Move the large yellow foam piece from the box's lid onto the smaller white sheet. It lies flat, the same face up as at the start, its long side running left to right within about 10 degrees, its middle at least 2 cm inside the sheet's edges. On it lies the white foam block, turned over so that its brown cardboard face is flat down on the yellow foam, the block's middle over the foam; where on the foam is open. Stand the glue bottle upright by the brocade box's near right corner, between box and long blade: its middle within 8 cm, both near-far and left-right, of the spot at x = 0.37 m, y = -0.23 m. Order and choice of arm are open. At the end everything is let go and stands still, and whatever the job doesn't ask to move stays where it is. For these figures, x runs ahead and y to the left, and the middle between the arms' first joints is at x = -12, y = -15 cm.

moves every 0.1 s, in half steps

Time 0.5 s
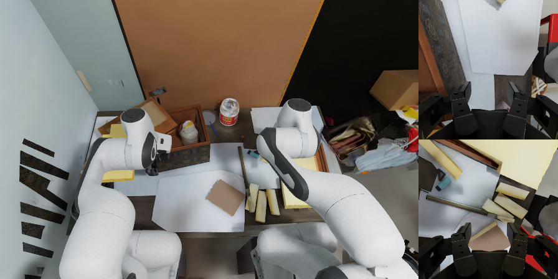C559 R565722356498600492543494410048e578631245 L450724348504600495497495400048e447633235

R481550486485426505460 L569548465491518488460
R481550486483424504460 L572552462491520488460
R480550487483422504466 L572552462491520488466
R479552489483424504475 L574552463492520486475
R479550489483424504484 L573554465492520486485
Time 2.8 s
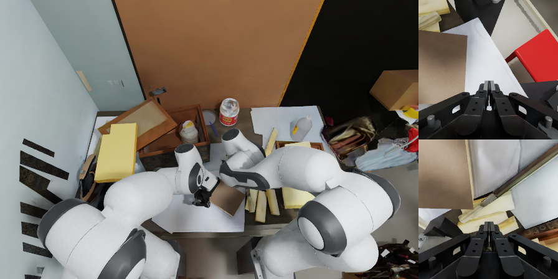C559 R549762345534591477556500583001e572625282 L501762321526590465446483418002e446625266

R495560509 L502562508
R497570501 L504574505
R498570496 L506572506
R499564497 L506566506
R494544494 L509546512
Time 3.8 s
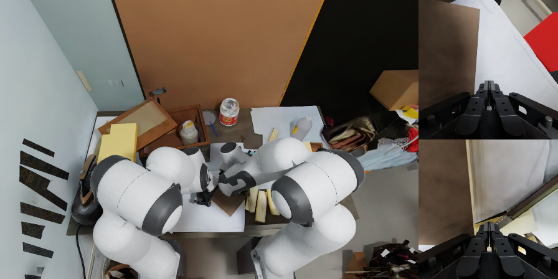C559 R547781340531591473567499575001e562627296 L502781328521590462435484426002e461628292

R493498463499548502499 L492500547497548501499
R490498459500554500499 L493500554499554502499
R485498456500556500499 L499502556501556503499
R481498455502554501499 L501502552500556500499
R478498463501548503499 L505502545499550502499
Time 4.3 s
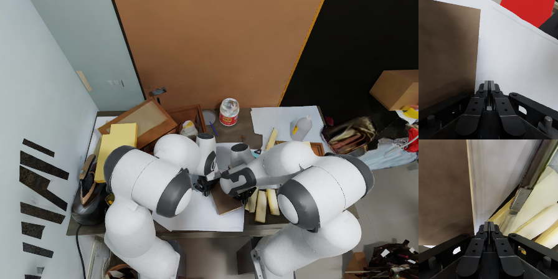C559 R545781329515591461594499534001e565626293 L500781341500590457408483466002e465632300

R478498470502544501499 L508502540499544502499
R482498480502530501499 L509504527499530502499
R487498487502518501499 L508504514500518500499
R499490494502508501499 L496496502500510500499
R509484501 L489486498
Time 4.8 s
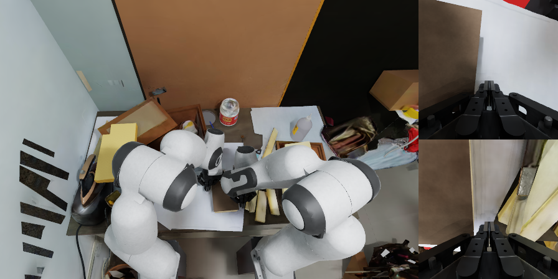C559 R542780326506591460599500514001e567625289 L500780346490590457403483486002e467634303

R518456502 L483460497
R523436500 L479438496
R513440506 L485438491
R505462510 L495452485
R499466528502500501499 L505462477505500491499
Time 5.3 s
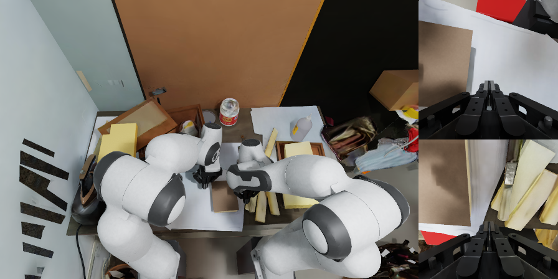C559 R545768328505592460599501514001e576624277 L498767344491590458402484486002e460629292

R497450543505500503499 L507456474512500481499
R496448561514500516499 L505464465523498463499
R495464565521500523499 L502482462532498452499
R497488550518502520499 L500500469527498460499
R496492533512502515499 L501498475517500473499
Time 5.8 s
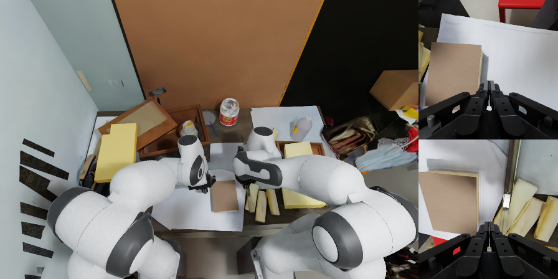C559 R543759342492596472598512514001e580625272 L498761337520595477403517485002e447624271

R494496513506500506499 L509496496507502488499
R498498503 L506500501
R500500496
hold
hold
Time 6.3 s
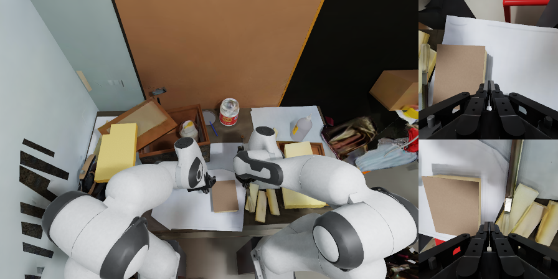C559 R543759344490596474598514514001e580625272 L499760336524595479403521486002e445624269

hold
hold
hold
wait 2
R501512491500508500499 L498512503500506500499
R502524485500514500499 L499522506500514500499
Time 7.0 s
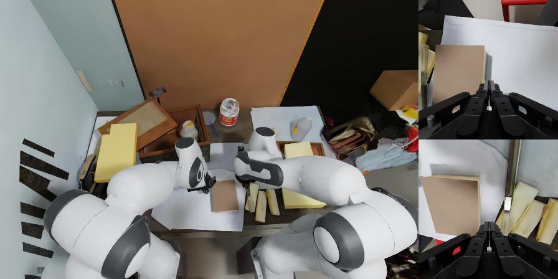C559 R543760342490596474599513511001e580625273 L499762337523595478403521489002e447624271

R500552488501510503499 L501548506500510500499
R497570498 L506564506
R494580506 L507572500
R491574506 L506566501
R492550505 L510544504
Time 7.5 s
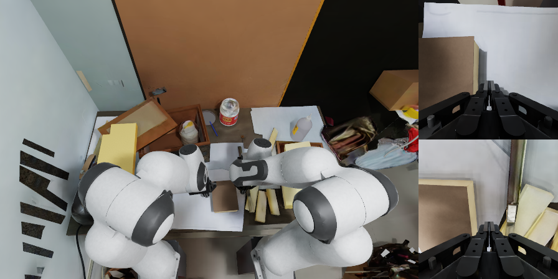C559 R542777341489596475599514508001e572625286 L500778337521595478402520492002e457626286

R492534505 L510530504
R485518502 L515514502
R477510503 L520506503
R476504501 L522500502
R478504501 L521500501
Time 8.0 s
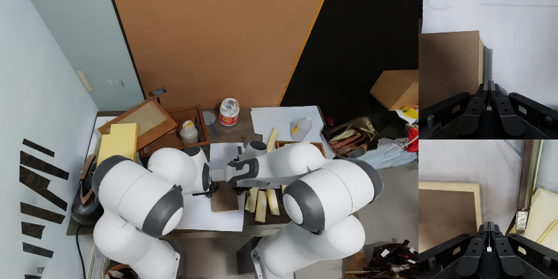C559 R539780341488596475599514508001e568626291 L503781338522595478402520492002e461628290

R483494501 L512498500
R483482501 L506494501
R478464501 L502490501
R477452500 L500486500
R475452499 L500490500
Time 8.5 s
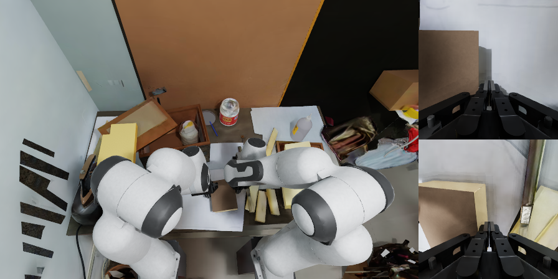C559 R536773341488596475599514508001e572625285 L502781337521595478402520492002e461628290

R476458497 L498494499
R472462497 L497502501
R467462496 L497506501
R462466498 L496510502
R457470497 L494512501
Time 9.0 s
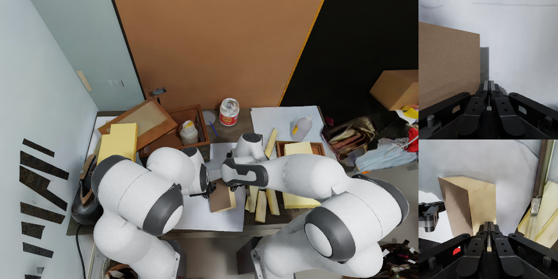C559 R528764340488596475599514508001e576624277 L500782337521595478402520492002e461628291

R454480498 L490518501
R453486497 L488522500
R454494495 L484520499
R455498496 L483516501
R457500497 L475496499
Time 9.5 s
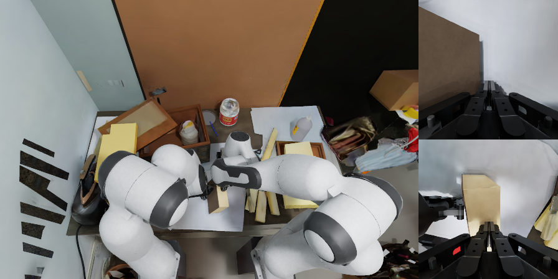C559 R517760339488596475599514508001e574624278 L496786337522595478403521492002e462629293

R459498498 L467484496
R461500499 L440458491
R465500500 L427438488
R476502501 L418412499501502506540
R481504500 L424398509505502510540
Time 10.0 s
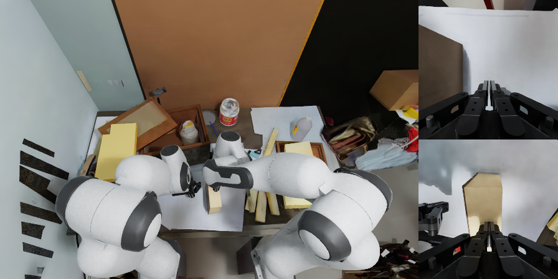C559 R509760338489596475599514508001e571624279 L481773337520596479402519493009e448625277

R490498501 L439382526510502518540
R493490503 L447378529511504521540
R497484498509502501540 L448380531510504522539
R500482488519502500540 L449380534508502521531
R503496480528504501540 L440386536509502520522
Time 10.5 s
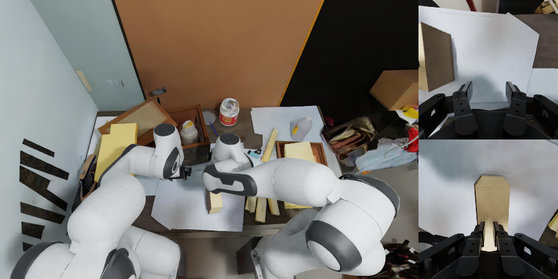C559 R508756337488598483599514508018e574624275 L467742346502599489400502497054e439628248

R504508479531506503540 L438390537509504520513
R502514489524504503540 L431394540509504520500
R502510492516502501540 L425396541508504517500
R499504502507502500540 L430408537508502514500
R499502502503500499531 L436420531506502513500
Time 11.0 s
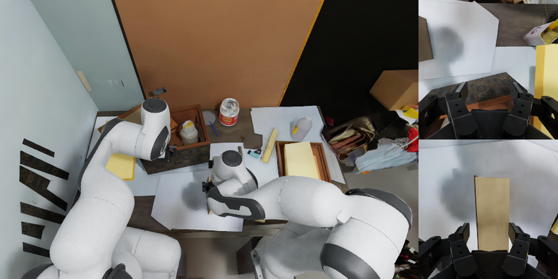C559 R508758335487599499599513508062e578625267 L450715357487599498401487499062e441630241

R502502501500500500522 L456446522504502509500
R501500503500500500513 L470464514501502506500
R501500503500500500505 L485486505
L493498500
hold
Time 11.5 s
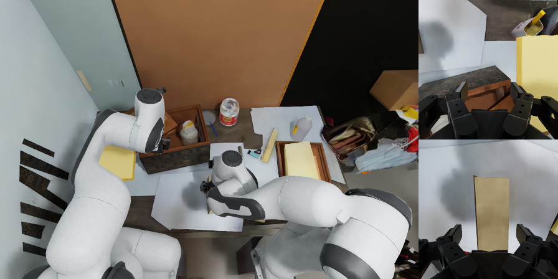C559 R508758335487599499599513508080e578625268 L444709360483599500401483499062e441630241

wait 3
R503512502500498500500
R507526504500494500500
R506540506
R501544503
R494538499501498503460 L494502499498496511500
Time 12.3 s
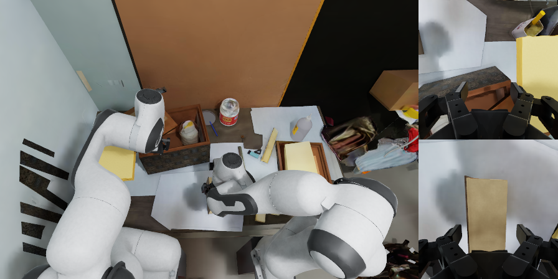C559 R509766335487599498599513511078e573624274 L444709359482598499402482499062e442630243

R494532499501498503460 L487504499495494520500
R497516501499500502460 L476510501488490542500
R498504499500502500460 L466514505486486557500
R497496501500500500460 L459518505483484569500
R499498497500500500460 L457518504484482572500
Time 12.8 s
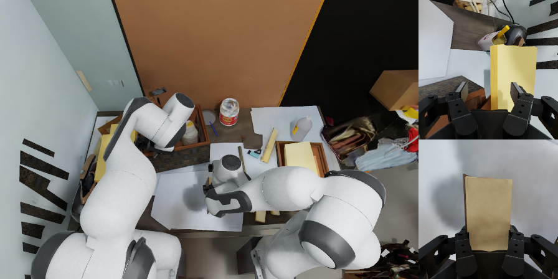C559 R508769336487599498598514511045e570624278 L436713358442580484420440494062e449626258

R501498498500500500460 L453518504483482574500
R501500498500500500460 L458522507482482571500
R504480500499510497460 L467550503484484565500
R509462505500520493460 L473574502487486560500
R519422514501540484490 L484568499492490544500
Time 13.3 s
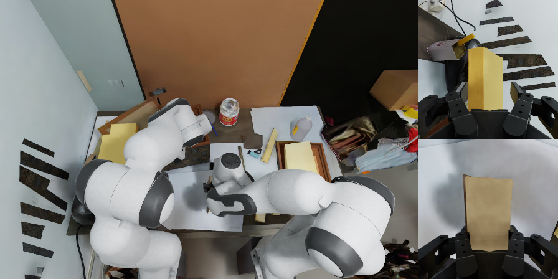C559 R510764336490599499599510499046e573625272 L427726357412531465467406498062e455628292

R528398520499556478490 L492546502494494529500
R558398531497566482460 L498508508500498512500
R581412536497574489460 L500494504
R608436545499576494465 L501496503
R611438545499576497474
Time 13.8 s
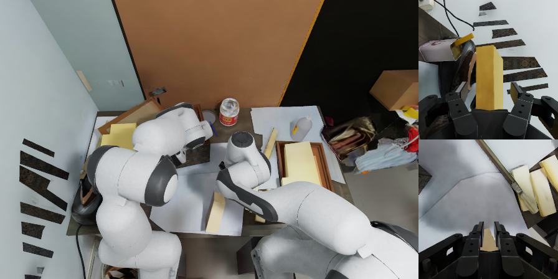C559 R529741345500600500578500438013e581629251 L426729358410523462476403499062e455631303

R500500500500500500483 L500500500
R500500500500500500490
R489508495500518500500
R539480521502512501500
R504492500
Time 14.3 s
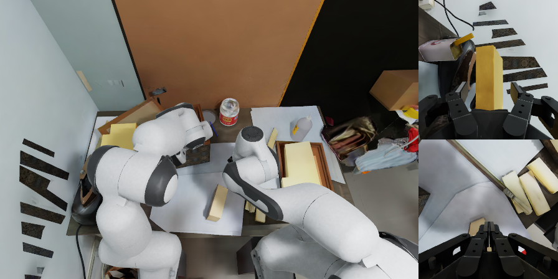C559 R533739347500600500573500432001e581630247 L426729358410523462476403499062e456631303

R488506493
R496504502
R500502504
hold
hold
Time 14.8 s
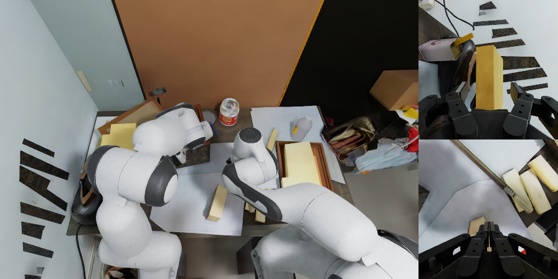C559 R532740346500600500574500432001e581630248 L426729358410523463476403499062e456631303

hold
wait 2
R494504494499494502540
R488506485497488505540
R476514471495476511540
R469520460496466514540
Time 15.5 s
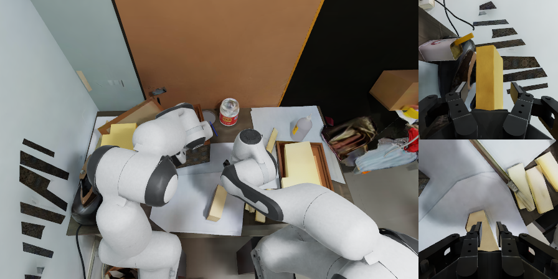C559 R528742343495600497582502443027e583629249 L426729358410523463476403499062e456631303

R460532447494460517540
R455540439494458517540
R456550445493468515540
R459558452495476511531
R471546468498484508522
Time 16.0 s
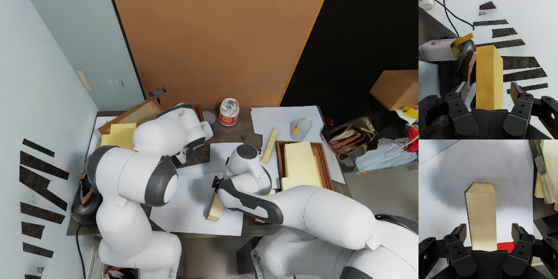C559 R518753329485598489595511469071e588628255 L426729358410523463476403499062e456631303

R480530479499490506513
R491510492499496502505
R496504495
hold
hold
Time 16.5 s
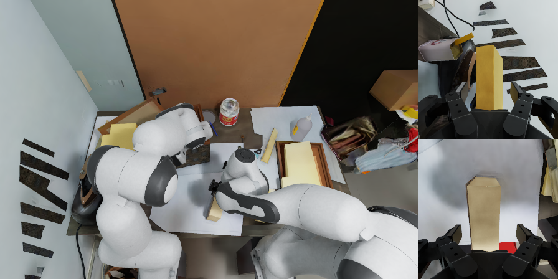C559 R516756327484598488595512472080e586627260 L426729358410523463476403499062e456631303

hold
R493514500502498501500
R487530502
R486546501500498500500
R487548499
R488540500500498500460
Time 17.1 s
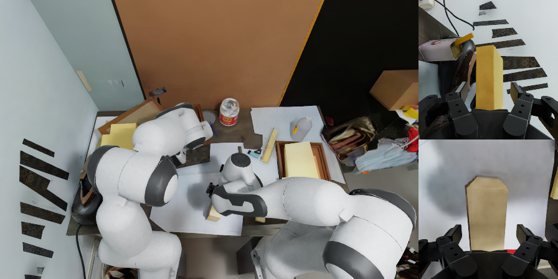C559 R514764327484598488596512473078e580625268 L426729358410523463476403499062e456631303

R490536496500498500460
R497520498500500500460
R497506501499500502460
R499496502499500502460
R500498500499500502460
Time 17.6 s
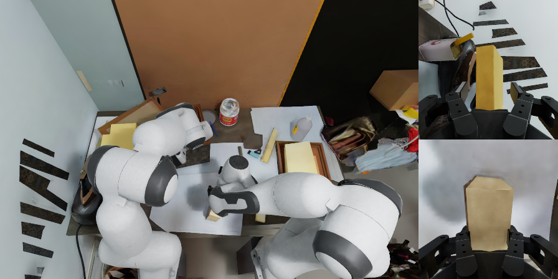C559 R513768327484598488596512474043e576624273 L426729358410523463476403499062e456631303

R499498497500500500460
R499498497500500500460
R504480500503508495460
R509462505506516490490
R521424515510532480490
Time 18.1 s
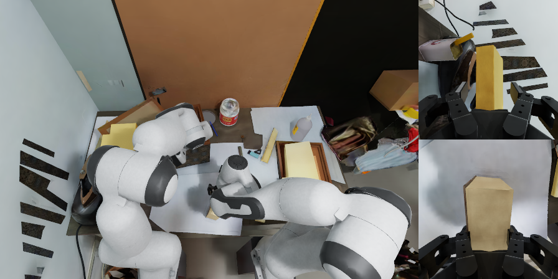C559 R514763328488599492593509465043e579626266 L426729358410523463476403499062e456631303

R531400522514548473490
R560398537510558476490
R580412542505564484490
R606434553499568494490
R610436558502568497490
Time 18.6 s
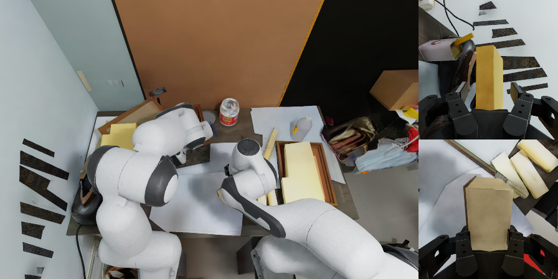C559 R532741338499600500560500420044e584633240 L426729358410523463476403499062e456631303

R609436555501568498490e459522449
R609438555499568497490e446512469
R612440555498570499490
R612442555498570499490
R612448550498572499490
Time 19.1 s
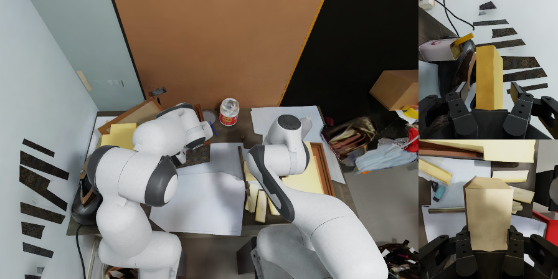C559 R561725352499600501497501400044e572636235 L426729358410523463476403499062e456631303

R614450551498574499490
R618454552498576499490
R621456548498578499490
R622460547497580498490
R623460545497582498490
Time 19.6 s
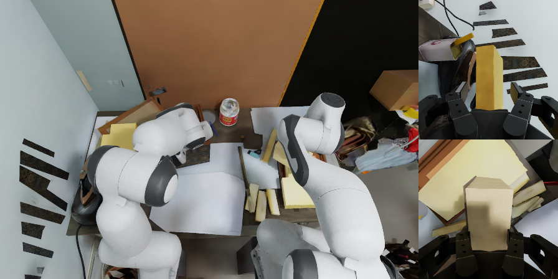C559 R592714364499600501430500428044e564630248 L426729358410523463476403499062e456631303

R615462542498576499490
R609466541498570499490
R578476529498552499490
R553484521498534499490
R520492510498516499490
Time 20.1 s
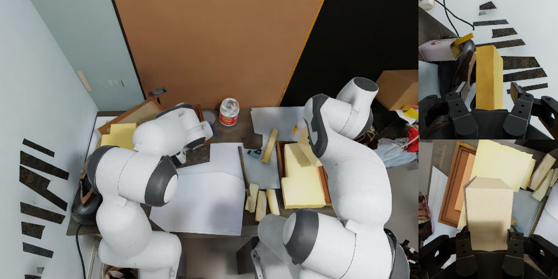C559 R612707372499600501405500469043e565626262 L426729358410523463476403499062e456631303

R506496501
hold
hold
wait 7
L485504493500498500500
L471508489
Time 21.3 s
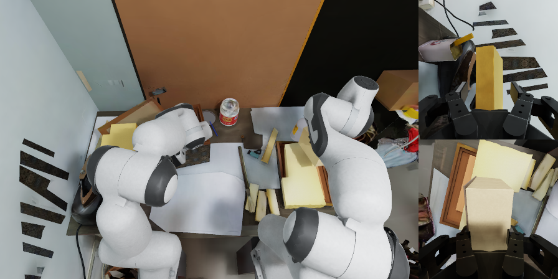C559 R613707372500600500405500470043e565626263 L424730357410523462476403499062e455631303

L455514482
L450514481
L458510481
L463508484
L481488493501500498474
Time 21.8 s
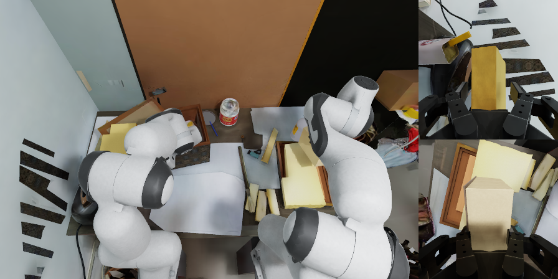C559 R613707372500600500405500470043e565626263 L414732352410523462476403498061e453629299

L494470499501500498474
L501456503501500498460
L498456499498498499460
L498480496497498501460
L498494499499498502469
